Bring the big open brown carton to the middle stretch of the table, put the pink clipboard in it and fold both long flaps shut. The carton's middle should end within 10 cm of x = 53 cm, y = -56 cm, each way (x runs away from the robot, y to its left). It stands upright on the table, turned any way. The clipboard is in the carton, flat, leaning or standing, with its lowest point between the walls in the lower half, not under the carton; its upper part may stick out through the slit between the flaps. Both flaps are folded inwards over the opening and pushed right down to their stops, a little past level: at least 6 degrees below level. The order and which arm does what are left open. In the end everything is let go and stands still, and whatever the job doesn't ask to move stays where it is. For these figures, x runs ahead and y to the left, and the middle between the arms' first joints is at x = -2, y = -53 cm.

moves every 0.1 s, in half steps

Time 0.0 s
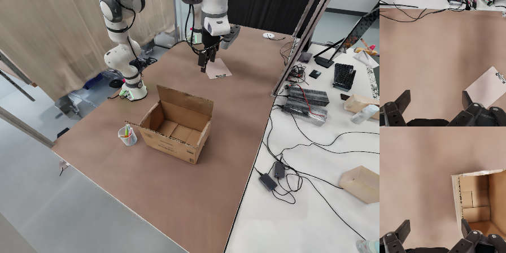C553 R520603411497600504448502414088e423555471 L638584639508599493454498411088e539548712

R474506495500512500479 L486520482500512500462
R449514492500524500479 L472538464501524498462
R434516489498530499482 L464548454501532498464
R418516490498536499492 L454556444501538498474
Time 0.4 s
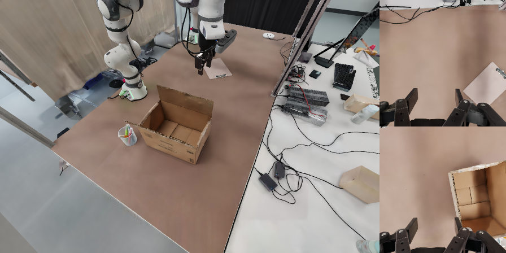C553 R515606409496600504440501420067e420554472 L636589635507600494446498416063e539548712

R410514494497538498500 L449558445501540498482
R414514499498536496500 L451552452500538497492
R413516500498538496500 L448552452500538497500
R410520501498540496500 L447554451500540497500
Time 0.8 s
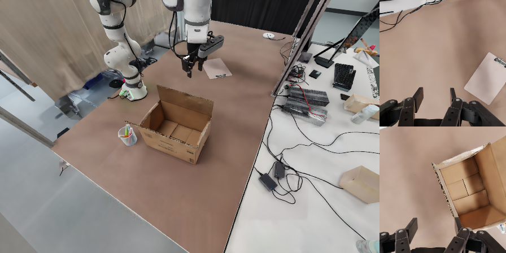C553 R503608406497600504427500432067e412550477 L629598627506600494431500428050e537548711

R417520501498538496500 L449550455500538497500
R414520499498538496500 L448552452498540499500
R412520498498540496500 L448554449498542499500
R420520498497536498500 L450550453497538498500
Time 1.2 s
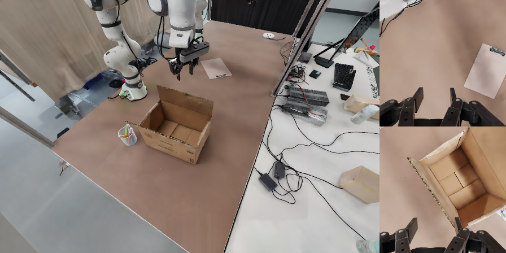C553 R491611405498600504416500446067e404547481 L623606619505600494418501442050e536548710

R418520497497538498500 L450552450497540498500
R415520497497538498500 L448554446498540499500
R419520495497536498500 L451550452498538499500
R416520493496538499500 L450552446498540499500
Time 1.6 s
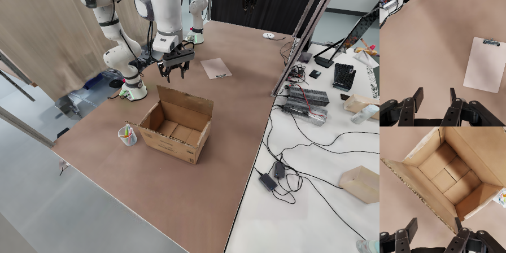C553 R480614403498600505407500462067e397546486 L616614612505600494409502459050e535548709

R413520490496540499500 L453556443498542499500
R419518492496536499500 L456554445498538499500
R416520490493538500500 L457558444500538500500
R413520490493538500500 L457560441500540500500
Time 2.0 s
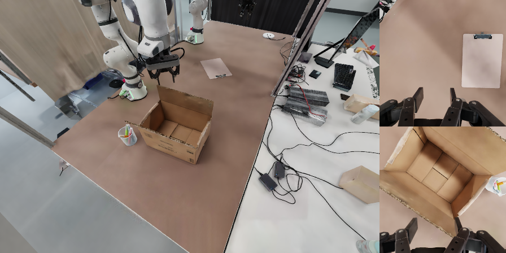C553 R469617401499600504402500480067e391545490 L609622604503600494403502476050e536548707

R417518491493536500500 L460554446500538500500
R414520492494536501500 L460556443501540498500
R413522490494538501500 L460558443500542497500
R420520491494536501500 L463554446500540497500
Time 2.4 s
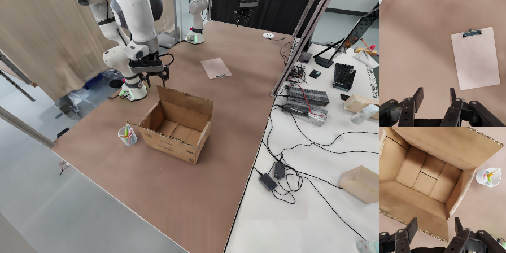C553 R457620400499600504400499498067e386545494 L602631596501600493400501495050e538549703

R423530490494538501500 L463556446501540496500
R424540489493540500500 L464558444502542494500
R430542491494536501500 L466554448502540494500
R440560493494534501500 L468554446504538495500
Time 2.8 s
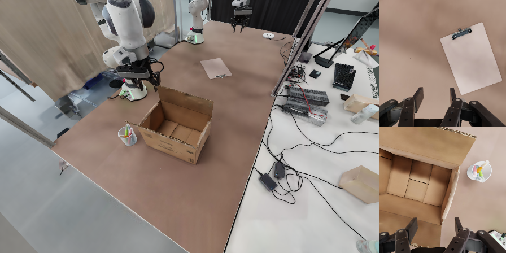C553 R447625398500600503401499516067e383546497 L595639589500600494401501514050e541551699

R449572495494534501500 L468554446502538497500
R456584495494534501500 L469554445501540496500
R464592498494532501500 L469552440501540496500
R468596499494530501500 L469552440501540496500
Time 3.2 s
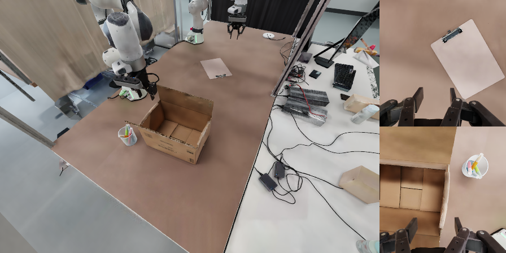C553 R442637397500600502405500532067e383546499 L589648583500600495405501532050e543553694

R472596497496528502500 L469550437501540496500
R480570497496520502500 L481536449501530496500
R484542495496512502500 L479538445501532496500
R490518493496506502500 L475542439501536496500
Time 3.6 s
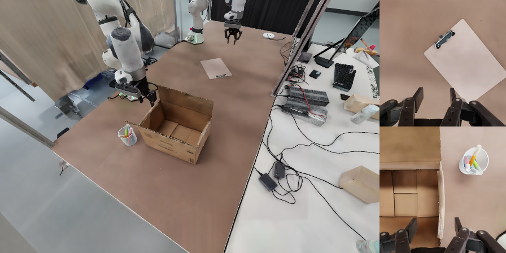C553 R440648398501600502408500540067e383546498 L584655577500600496411502546050e546556689

R492504491 L473544438501536496500
R492500491 L468552432501540498500
R492500491 L466556428501542498500
R492500491 L469552430501540498500
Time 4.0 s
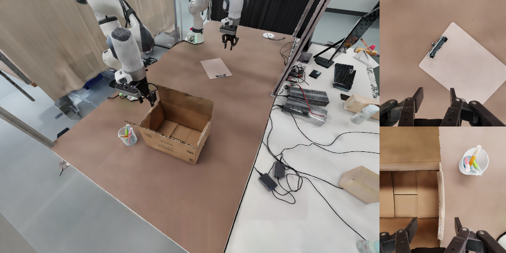C553 R440648398500600501409500541067e383546498 L578663569499600497421501562050e549561683

R493500492 L469556430500540497500
R495500496 L468560429500542497500
L473556435500540497500
L473562435501540496500
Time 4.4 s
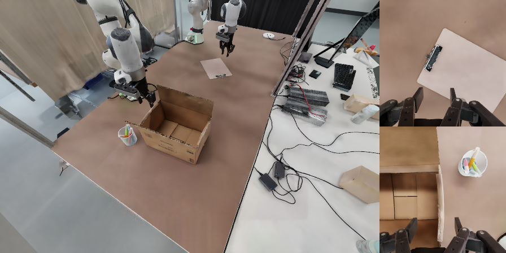C553 R439648397500600500409500542067e383546498 L572672562499600498434501575050e551567676

L474566434501542496500
L478560439500538497500
L478568442500540497500
L484570448500540497500
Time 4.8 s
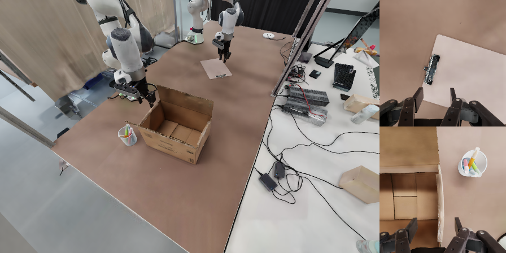C553 R439648397500600500409500542067e383546498 L567682557499600499450500586050e553574669

L488568452500538497500
L492548460500528497500
L494540464500524497500
L498532466500522497500
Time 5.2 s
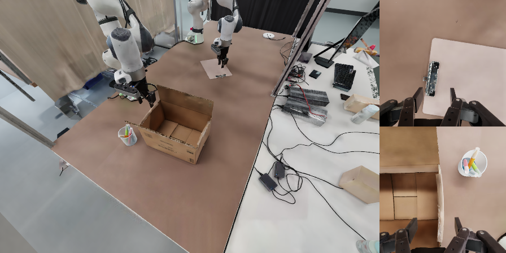C553 R439648397500600500409500542067e383546498 L565691553499600500462499592050e555580665

L498528469498522496500
L497526470498520496500
L497524473498518496500
L499522474500516497500
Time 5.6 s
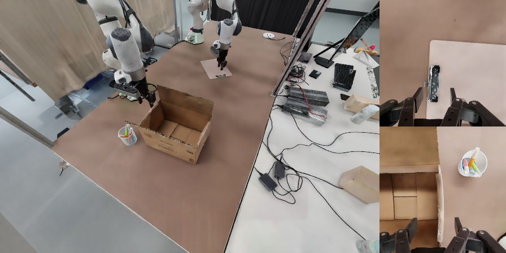C553 R439648397500600500409500542067e383546498 L564695552499600501469499595050e555583662

L498518476500514497500
L499518477500514497500
L499518477500512497500
L501512478498510496500
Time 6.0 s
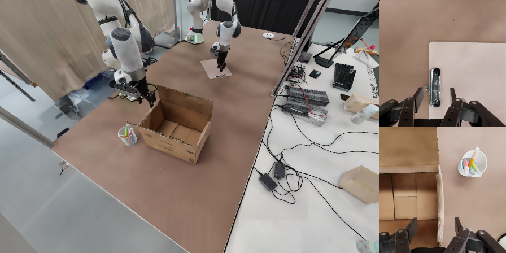C553 R439648397500600500409500542067e383546498 L564698550499600501473499596050e555585661

L501508481498508496500
L503502482498506496500
L505500484498506496500
L505498484498506496500
L503498485498506496500
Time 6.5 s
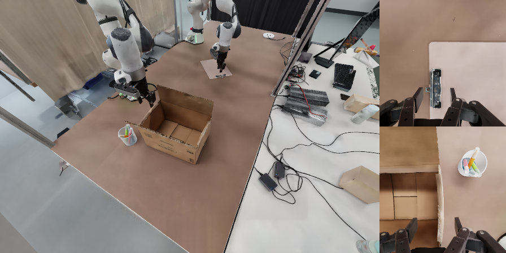C553 R439648397500600500409500542067e383546498 L563698550499600501475499597050e555586660

L503500485
L503500485
L503500485
L502500487
L502500487
L502500487
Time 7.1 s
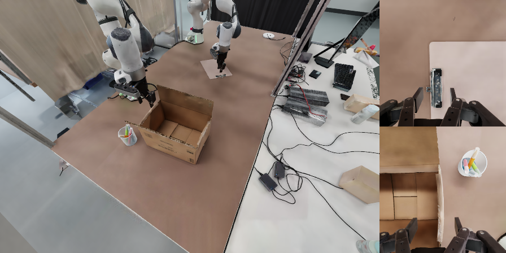C553 R439648397500600500409500542067e383546498 L564698550500600501475499597050e555586660

L501500488
L503500490
L503500490
L502500491
L502500491
L502500491
L502500491
L502500491
L502500491
L502500494
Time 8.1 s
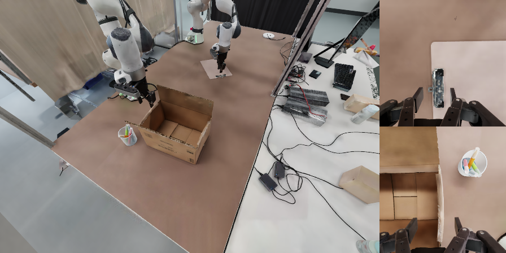C553 R439648397500600500409500542067e383546498 L564698548501600500477500597050e555587660

hold
hold
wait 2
R500530507 L514520505
R499560514 L527540507
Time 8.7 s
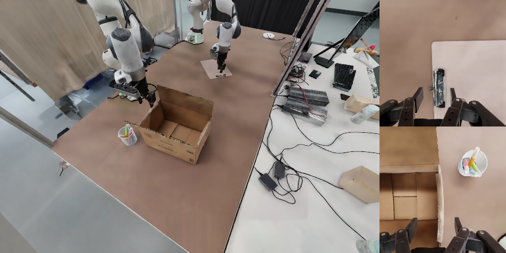C553 R439649397500600500409500541067e383546498 L564699548501600500477500597050e555588659

R500576517500502500500 L536552509
R501584516 L531558505
R502576507 L522552504
R503566500 L513542499
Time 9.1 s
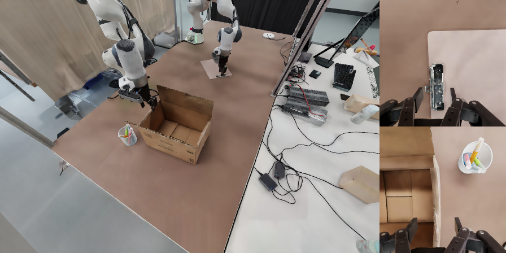C553 R439660400500600500409500542067e384546497 L568707550501600501477500597050e557591658

R502556497 L508530499
R504542495 L507518498
R504534495 L507514498
R504530495 L508510499
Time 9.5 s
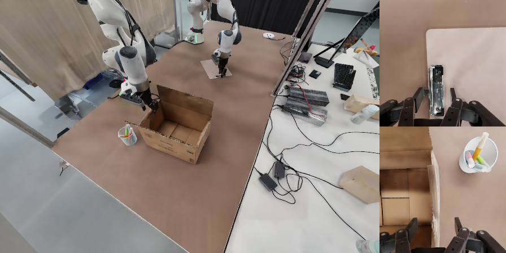C553 R439666400500600500409500542067e386545494 L568711549500600500477500597050e558593658

R504528495 L507510500
R504526495 L507510500
R504526495 L506510499
R504526495 L506510499
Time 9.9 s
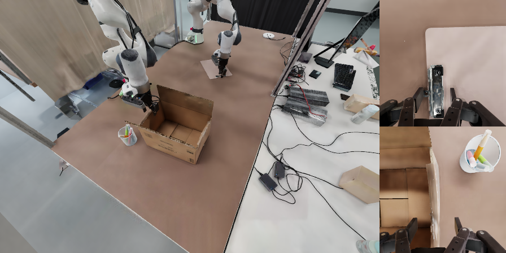C553 R439669400500600499409500542067e387545493 L568712550500600500477500597050e558594657

R504524495 L506510499
R504518495 L506506499
R504512495 L506504499
R504508495 L506502499
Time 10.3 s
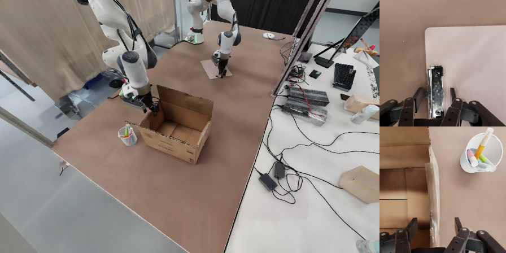C553 R439671400499600499409500542067e388545492 L568713550500600500477500597050e558595657

R504506495 L506500499
R502506497 L506500499
R502504497 L506500499
R502502497
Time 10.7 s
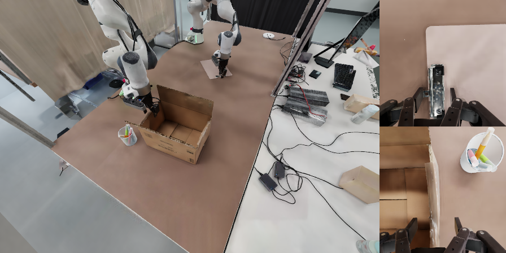C553 R439672400499600499409499542067e388545491 L569713549501600500477500597050e558595657

hold
R502500497
R502498497
hold
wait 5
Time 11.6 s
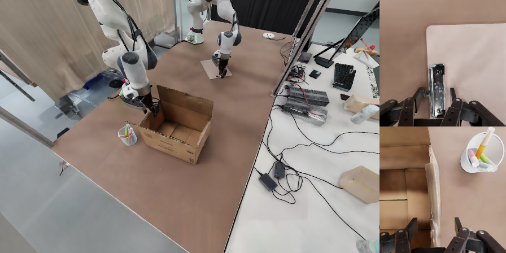C553 R439672400500600500410500543067e389545491 L569713549501600500477500597050e558595657

hold
hold
hold
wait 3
R500500503502500501460 L500502503502498501460
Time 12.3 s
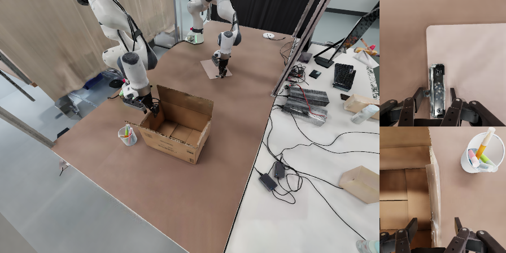C553 R439672399500600500410500543066e389545491 L569713549501600500477500597049e558595657

R500500503502500501460 L500502503502498501460
R500500503502500501460 L499502502500498503460
R500500503502500501460 L496504502500498503461
R500500503502500501460 L493506502500498503470
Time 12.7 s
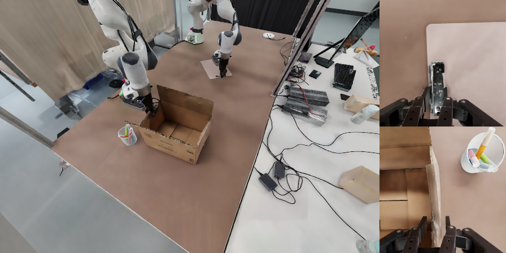C553 R439672399500600500410500543031e389545490 L570712549501600500477500597026e558594657

R500500503500500500464 L493506502500498503474
R500498503500500500473 L493506502500498503474
R499498504500500500482 L493506502500498503474
R499500504502500501492 L493506502
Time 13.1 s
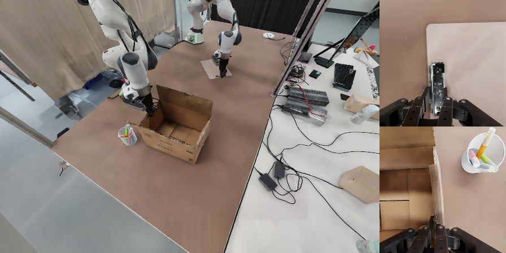C553 R439672399500600500410500543008e389545490 L570712549501600500477500597026e558594657

R499500504502500501492 L493506502
R499500504502500501492 L493506502
R499500504 L493506502
R499500504 L493506502
R499500504 L493506502
R499500504 L493506502
R499486504 L493490502
R499472504 L493474502
R498452503 L493442502
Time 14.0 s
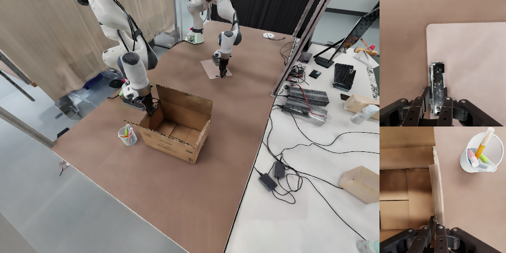C553 R439671399499600501410498543008e389545490 L570712549501600500476500597026e558594657

R499434502 L493412502
R502420501 L496380502
R503412500495500496492 L497360508
R503430500494500495491 L498382513
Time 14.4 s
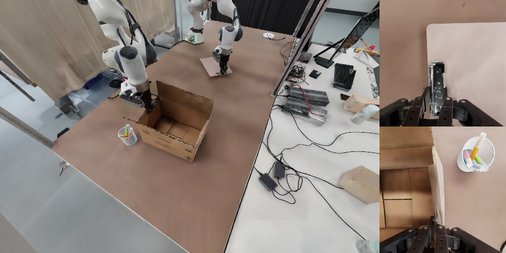C553 R439663400498600504410497543008e387545493 L569701547500600498475502597026e557590659

R502450497494500495491 L498416516
R504468495492500497491 L497450518504504501490
R505476494492500497491 L496470519504504501490
R505478494492500497491 L494476518504504501490
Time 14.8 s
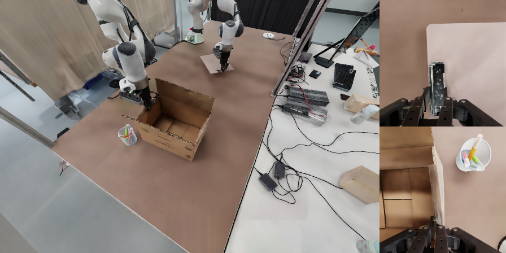C553 R438661400498600504410497543008e386545495 L569696548501600498475502597026e556587660

R506478492492500497491 L495474516504504501490
R506478492492500497491 L498472513
R506478492492500497491 L499470512
R506478492492500497491 L499470512
R506478492492500497491 L499470512
R503480492492500497491 L499470512
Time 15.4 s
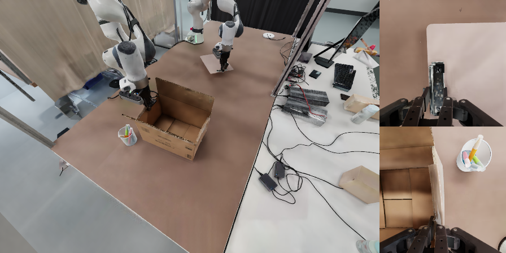C553 R439659400499600503409498542008e385545495 L569697548501600499475501597026e556587660

R502484494494500498491 L499470512
R499492494 L499470512
R498498496 L498476509
L500486507
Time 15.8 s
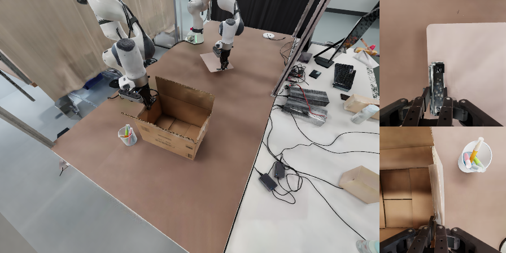C553 R439658400500600501409499542008e384546497 L569693549501600500475501597026e556586661

R497502498 L498494506
R497502498 L498500506
R497502498 L498500506
R497502498 L499500504
R497502498
R497502498
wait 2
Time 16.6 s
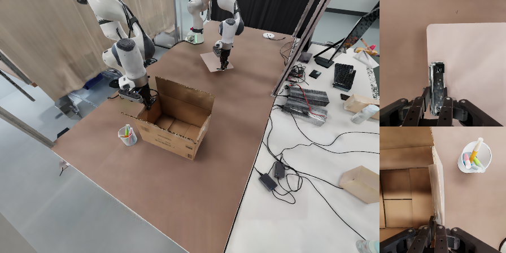C553 R439658400499600501409499542008e384546497 L569693549501600500476500597026e556585661

hold
hold
hold
hold
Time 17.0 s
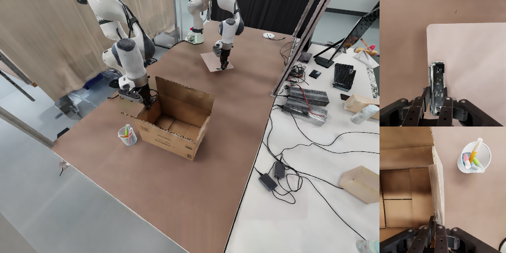C553 R439658400499600501409499542008e385546497 L569693549501600500476500597026e556585662

R523502519498490499491 L499468502498502503490
R546500539498480499491 L499440502495502504490
R566500556498470499491 L499414504492504504490
R556498549500474497491 L501426506494502501490
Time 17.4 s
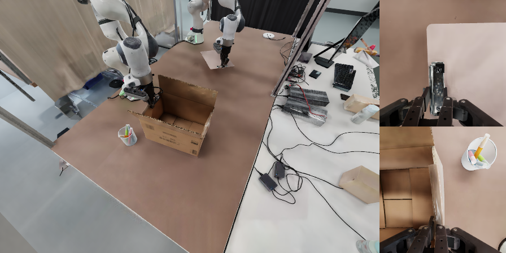C553 R445658404498600500407498536008e384546498 L569685549498600497478502597026e557582664

R559498551501472496491 L501424508494504501490
R560498554501470496491 L498424509493504502490
R569500561502466494491 L497416508492504504490
R559500551504472495491 L501436506493502502490
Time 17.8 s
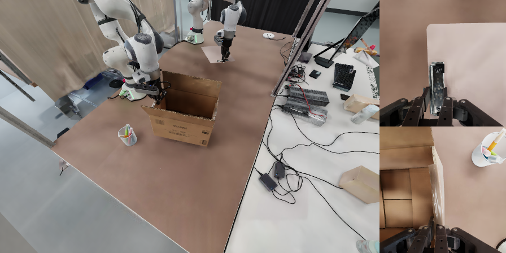C553 R453658412497600499403498523008e384546499 L568673549497600494480505598026e556576669

R563500556504472495491 L502432507493504502490
R566500559504470495491 L501428506493504502490
R576500566505466494491 L499416504490504503490
R562500553505472494491 L502434504493502502490
